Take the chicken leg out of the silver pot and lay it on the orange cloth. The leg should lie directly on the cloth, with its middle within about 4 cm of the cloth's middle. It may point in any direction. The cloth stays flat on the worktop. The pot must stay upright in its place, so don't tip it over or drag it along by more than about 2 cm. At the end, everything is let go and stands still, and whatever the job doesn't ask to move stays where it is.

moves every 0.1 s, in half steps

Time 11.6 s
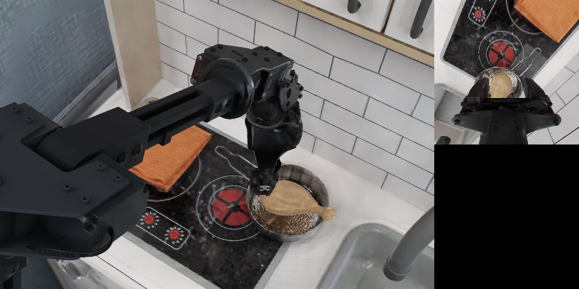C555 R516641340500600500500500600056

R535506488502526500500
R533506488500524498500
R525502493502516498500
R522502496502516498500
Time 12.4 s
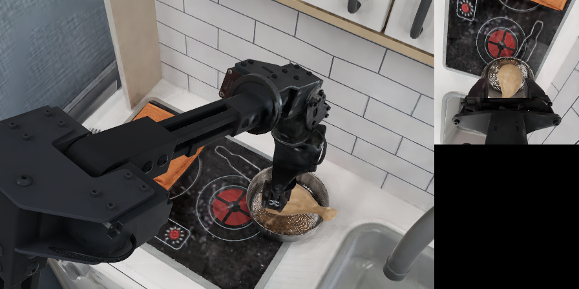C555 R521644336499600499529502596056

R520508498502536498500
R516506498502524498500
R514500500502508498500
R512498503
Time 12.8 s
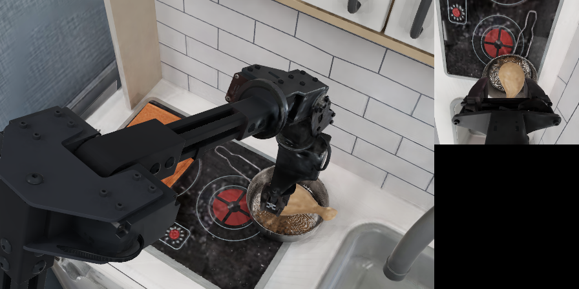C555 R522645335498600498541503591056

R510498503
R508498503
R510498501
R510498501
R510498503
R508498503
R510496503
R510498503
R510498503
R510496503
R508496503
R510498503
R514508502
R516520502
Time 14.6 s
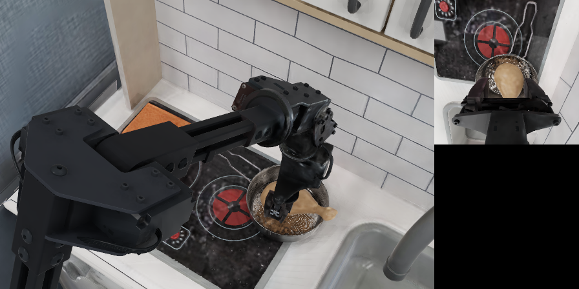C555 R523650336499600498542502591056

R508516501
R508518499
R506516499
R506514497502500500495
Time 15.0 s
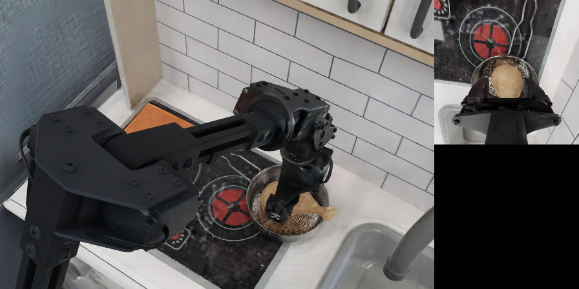C555 R524652336499600499542501591056

R506516497502500500495
R506512497502500498495
R506508497500500498495
R506504499500500498495
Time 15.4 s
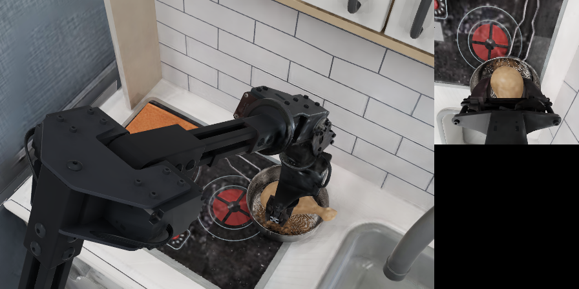C555 R524654336499600499542501591049

R506502499502500498495
R508500499502500498495
R506502499502500498495
R506500499502500498495
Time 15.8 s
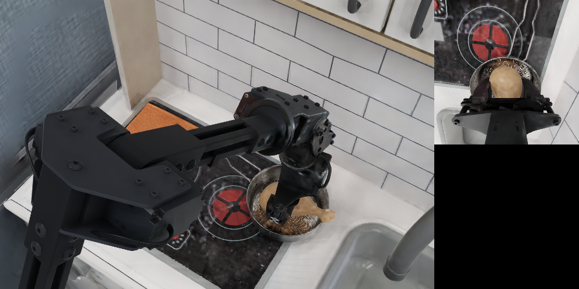C555 R524654336499600499542501591046

R506502499500500498495
R508502499502500498508
R508500499
R506500499
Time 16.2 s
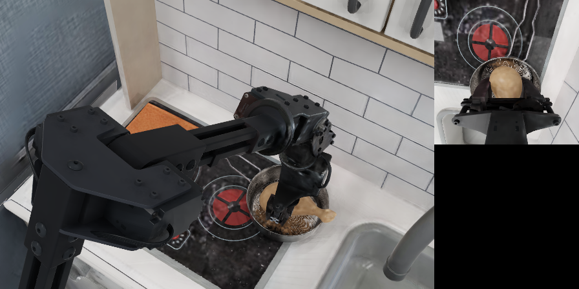C555 R524654336499600499542501591046

R506502499
R506502499
R506482499
R506464499
R502446502
R501426506
R482432522504500496500
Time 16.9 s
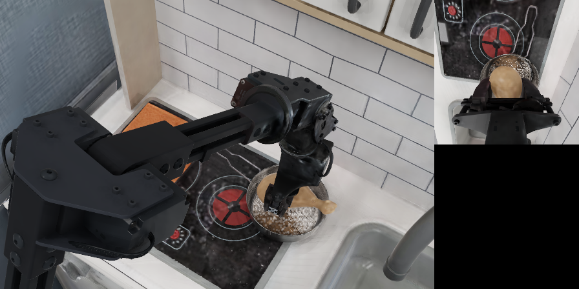C555 R522646335497600498543503590046

R462446535504500496500
R458462535504496496500
R443472545504492496500
R435478546504494496500
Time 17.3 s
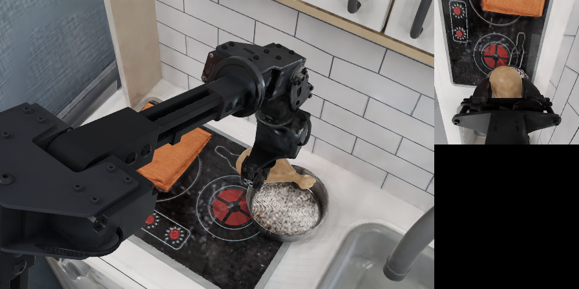C555 R515640340498600499546502589046

R433480546504494498500
R428488544502492498500
R428494544502494498500
R430496544502494498500
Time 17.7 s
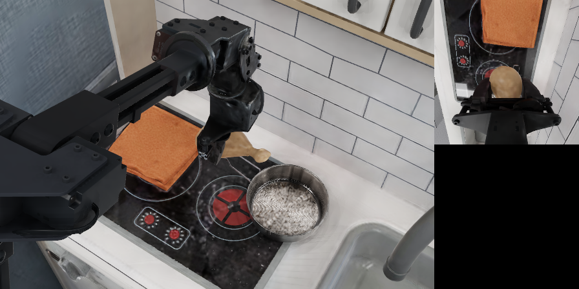C555 R503638347498600499546502589046

R430500542502492498500
R426508542500492498500
R430508544502494498500
R432520544502494498500
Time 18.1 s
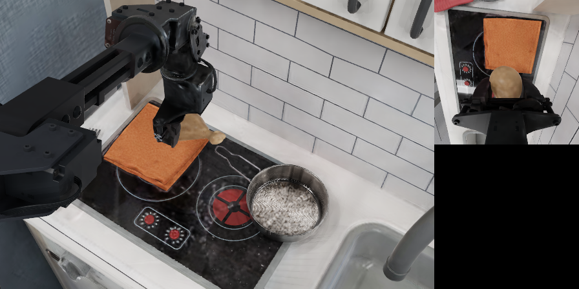C555 R490639354498600498546502589046

R440528539504494498500
R449526532502494498500
R465528526504494498500
R476528521504494498500
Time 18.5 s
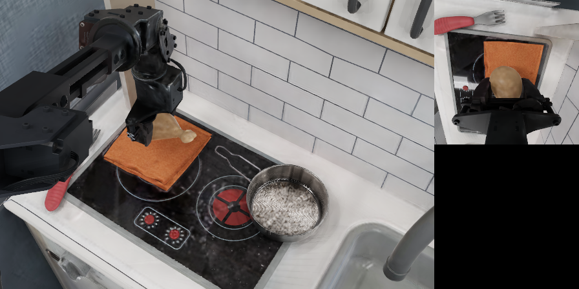C555 R483645357498600497545503589046

R483528514
R487520512
R489518509
R493516509
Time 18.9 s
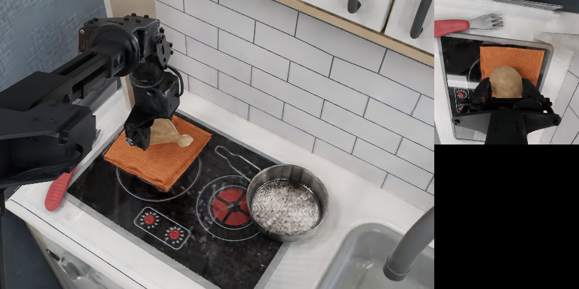C555 R482649358499600498544503590046

R493516509
R493516507
R493514507
R492516505
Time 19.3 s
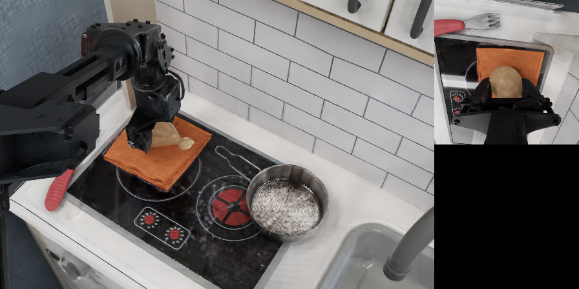C555 R482651359499600499544502590046

R492512503
R492506505
R492502505
R492502505
R492502505
R493502507
R492502505
R492502505
R493502507
R492502505
R491500505
R493502507
R492502505
R493500507
R492502505
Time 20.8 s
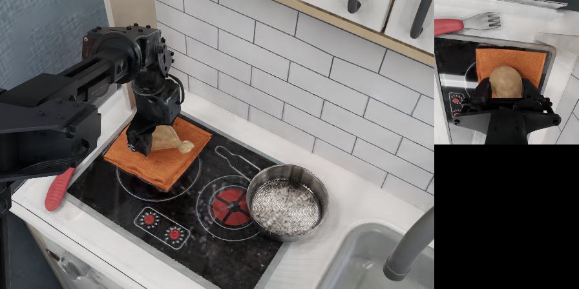C555 R482652359499600498544502590046

R493500507504498500514
R493498507504498500511
R494492505502496498507
R494488503
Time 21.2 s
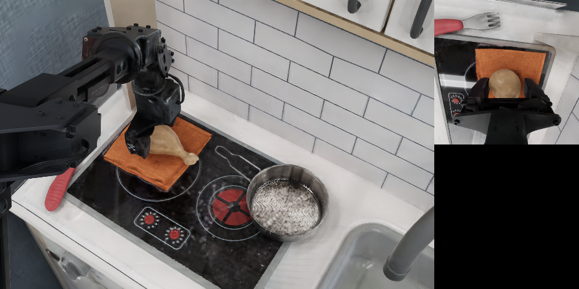C555 R482652359499600498544502590055

R494476505
R495462507
R493440507
R493426511506496499500
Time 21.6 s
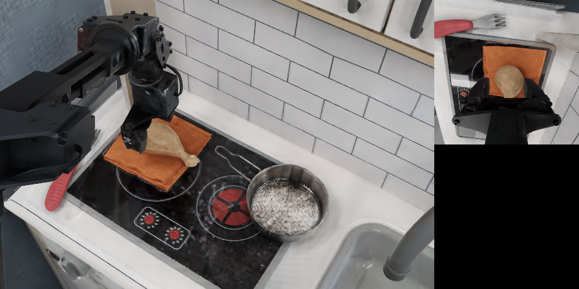C555 R482646358498600496544504590055

R495424513508498497500
R497428512506498497500
R495456511506498497500
R495480511506496497500
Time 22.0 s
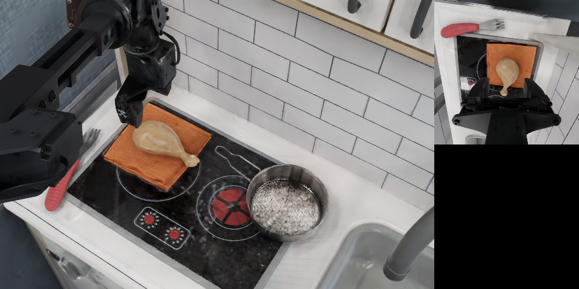C555 R482636359498600498544503590055

R495492509
R495496507
R495494509
R495494507
R495494509
R495494509
R495494509
R495494507
R495494509
R495494507
R495494507
R495494507
R495494507
R495494507
R497494506
R499496506
R498498504
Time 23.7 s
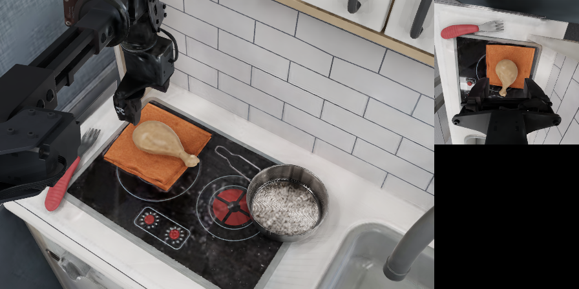C555 R481635359499600499544502590055

hold
hold
hold
hold
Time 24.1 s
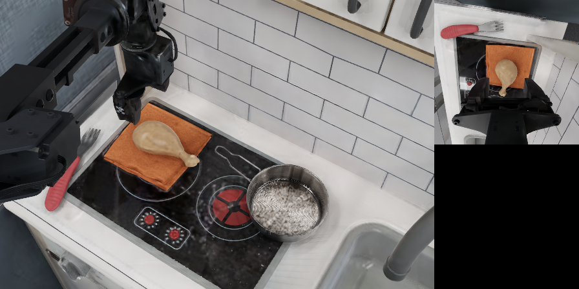C555 R481635359499600499543502590055

done
